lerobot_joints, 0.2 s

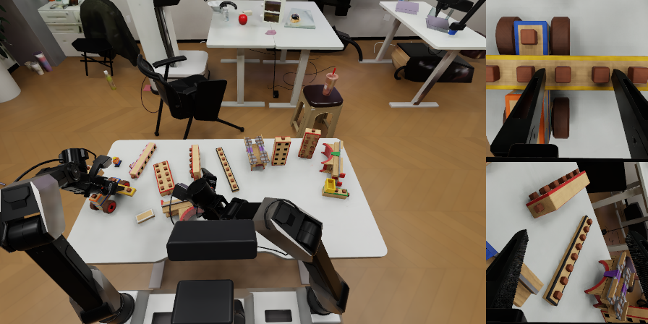R joints 59 121 -77 -15 -34 -39, 348 75 162, 85 38 -37, 51 -41 76, 83. L joints 19 111 -74 29 -16 32, 381 406 91, 49 -15 -86, -30 -95 0, 55. Camera -86 -54 804, 62 -4 -78, -4 -100 1
{"right_j1.pos": 59.1, "right_j2.pos": 120.9, "right_j3.pos": -77.1, "right_j4.pos": -15.4, "right_j5.pos": -33.6, "right_j6.pos": -39.0, "right_grip.pos": 88, "left_j1.pos": 19.2, "left_j2.pos": 110.7, "left_j3.pos": -73.8, "left_j4.pos": 29.5, "left_j5.pos": -16.2, "left_j6.pos": 32.4, "left_grip.pos": 59}

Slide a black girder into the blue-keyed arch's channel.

{"right_j1.pos": 59.1, "right_j2.pos": 120.9, "right_j3.pos": -77.1, "right_j4.pos": -15.4, "right_j5.pos": -33.6, "right_j6.pos": -39.0, "right_grip.pos": 88, "left_j1.pos": 19.1, "left_j2.pos": 110.8, "left_j3.pos": -73.9, "left_j4.pos": 30.2, "left_j5.pos": -16.2, "left_j6.pos": 32.4, "left_grip.pos": 59}
